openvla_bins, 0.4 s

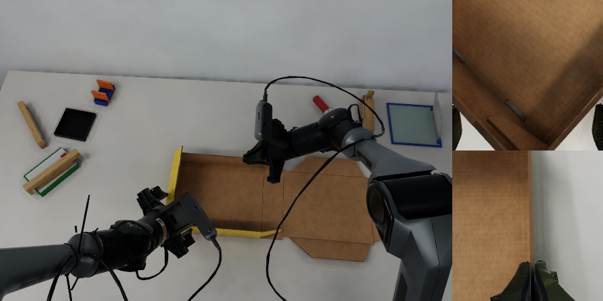R 53 18 862, -71 26 66, 9 -89 45, 2. L -107 134 793, 17 -4 99, 55 83 -6, 84. Camera 821, 0 -46 -89

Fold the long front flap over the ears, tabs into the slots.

128 128 128 128 128 128 0 137 129 130 116 138 129 211
